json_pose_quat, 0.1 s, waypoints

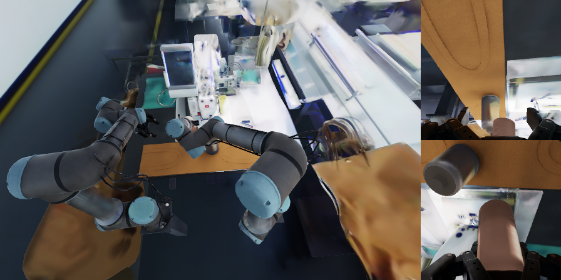R 458 90 236, 65 -11 -76, 2 99 -13, 62. L 453 287 200, -9 -71 -70, 99 -11 -2, 88. Camera -171 -9 1056, 52 -1 -85, -7 -100 -3
{"right": {"position": [0.458, 0.090, 0.236], "rotation": [0.343, -0.015, 0.937, -0.064], "gripper": 0.062}, "left": {"position": [0.453, 0.287, 0.200], "rotation": [0.251, 0.687, 0.616, -0.292], "gripper": 0.088}}

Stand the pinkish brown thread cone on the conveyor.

{"right": {"position": [0.478, -0.044, 0.287], "rotation": [0.354, 0.050, 0.924, -0.132], "gripper": 0.023}, "left": {"position": [0.436, 0.176, 0.182], "rotation": [0.257, 0.686, 0.618, -0.287]}}
